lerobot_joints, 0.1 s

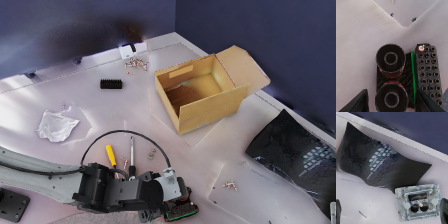R joints -13 77 98 -85 -5 -11, 270 -446 299, 45 -1 -89, -2 -100 1, 98. L joints -78 109 67 -11 -14 -17, 136 -55 58, 36 -53 -76, -84 -55 -1, 46. Camera -24 -103 811, 46 14 -88, 29 -96 0
{"right_j1.pos": -12.8, "right_j2.pos": 76.7, "right_j3.pos": 97.9, "right_j4.pos": -84.6, "right_j5.pos": -5.0, "right_j6.pos": -10.5, "right_grip.pos": 100, "left_j1.pos": -78.5, "left_j2.pos": 108.9, "left_j3.pos": 67.4, "left_j4.pos": -10.5, "left_j5.pos": -14.1, "left_j6.pos": -16.6, "left_grip.pos": 47}

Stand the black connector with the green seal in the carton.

{"right_j1.pos": -12.8, "right_j2.pos": 76.7, "right_j3.pos": 97.9, "right_j4.pos": -84.6, "right_j5.pos": -5.0, "right_j6.pos": -10.5, "right_grip.pos": 100, "left_j1.pos": -78.5, "left_j2.pos": 108.8, "left_j3.pos": 67.5, "left_j4.pos": -10.1, "left_j5.pos": -14.3, "left_j6.pos": -16.4, "left_grip.pos": 40}
